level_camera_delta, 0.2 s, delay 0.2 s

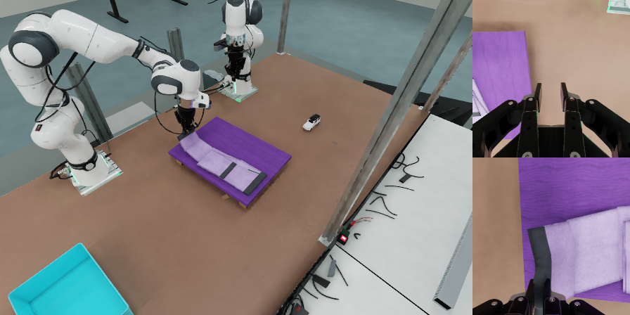R -234 815 933, -18 98 12, 74 21 -64, 12. L -2 705 1214, 0 100 0, 64 0 77, 30. Camera 1018, 0 73 68, 100 0 0

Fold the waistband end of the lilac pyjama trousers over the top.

R568441457513499509488 L500500500500500500501
